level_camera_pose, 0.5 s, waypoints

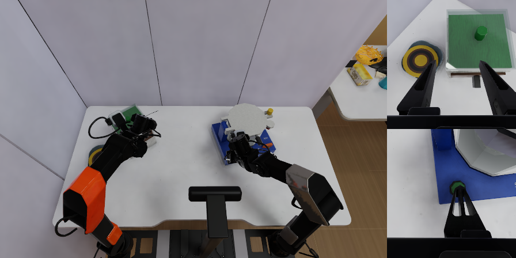R 193 850 421, -10 77 63, 99 -1 17, 0. L -251 721 431, -47 61 64, 80 -1 60, 60. Camera 943, 2 85 53, 100 -2 0
R548713355490577563599499517000 L437680358453561564580499560060

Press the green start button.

R549713355
